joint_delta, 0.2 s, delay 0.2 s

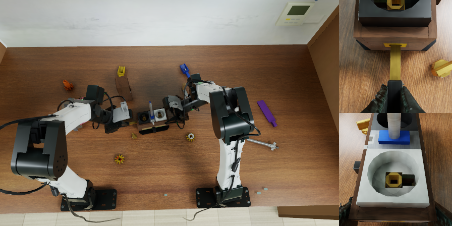R joints 11 123 73 -40 -55 -90, 336 -41 42, -16 81 -57, 98 19 0, 64. L joints -5 99 50 -31 32 72, 301 136 41, 12 -54 -83, -98 -19 -1, 14. Camera -46 -36 878, 43 -2 -90, -2 -100 2

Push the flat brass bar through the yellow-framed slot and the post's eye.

R505497499500499502496 L453507509518488446496
